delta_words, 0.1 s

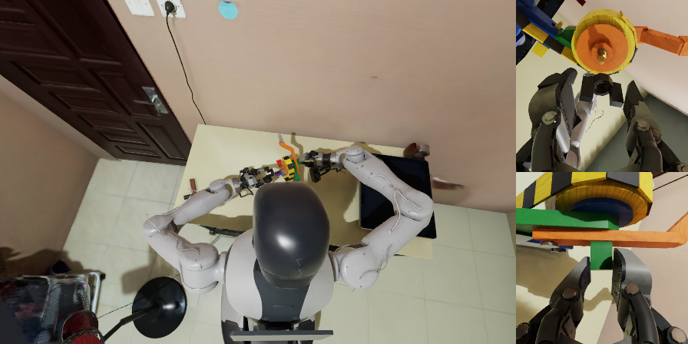R 202 1071 447, -87 47 15, -29 -73 62, 20. L 41 1080 386, 93 -1 36, -26 -71 66, 44. Camera 1227, -1 94 34, 100 1 0

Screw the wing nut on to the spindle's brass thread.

R right 0 close 20 L right 8 up 1 away 4 tipnear 1 ccw 1 close 44
